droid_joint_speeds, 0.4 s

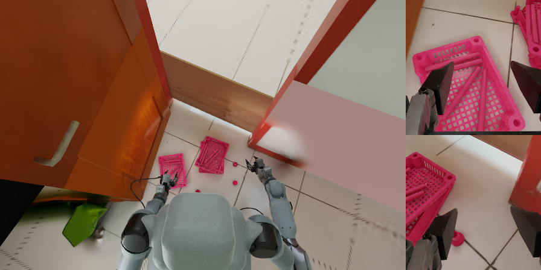R joints -92 55 36 104 23 -21 -19, 412 -306 202, 72 29 -63, 37 -93 0, 59. L joints 112 -73 -28 -120 -11 18 -2, 298 206 197, 77 -13 -63, -15 -99 2, 60. Camera 72 -5 1491, 36 2 -93, 5 -100 0

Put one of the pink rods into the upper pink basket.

[0.36, -0.21, -0.42, -0.35, -0.21, 0.01, -0.32, 0.63, -0.21, 0.06, 0.13, 0.28, -0.01, 0.20, -0.01, 0.71]
